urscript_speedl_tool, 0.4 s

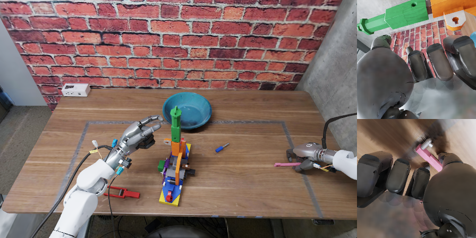R 516 881 499, -11 99 0, 4 1 -100, 25, tips -19 -139 246, -17 -172 247, -3 -137 150, 18 -140 143, 34 -151 127. L -65 582 486, 93 -37 2, 15 40 90, 37, tips -47 142 238, -46 188 238, -19 146 142, 0 150 131, 19 159 122. Camera 890, 0 75 66, 100 0 0

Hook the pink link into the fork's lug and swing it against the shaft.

speedl(in_tool([0.001, -0.001, 0.004, 0.00, 0.01, 0.00]), a=5) # right
rq_move(255) # right
set_thumb([0.009, -0.018, -0.009]) # right
set_index([0.006, 0.021, -0.009]) # right
set_middle([0.000, 0.000, 0.000]) # right
set_ring([0.000, 0.000, 0.000]) # right
set_little([0.000, 0.000, 0.000]) # right
speedl(in_tool([0.000, 0.000, 0.000, 0.00, 0.00, 0.00]), a=5) # left
rq_move(147) # left
set_thumb([0.000, 0.000, 0.000]) # left
set_index([0.000, 0.000, 0.000]) # left
set_middle([0.000, 0.000, 0.000]) # left
set_ring([0.000, 0.000, 0.000]) # left
set_little([0.000, 0.000, 0.000]) # left
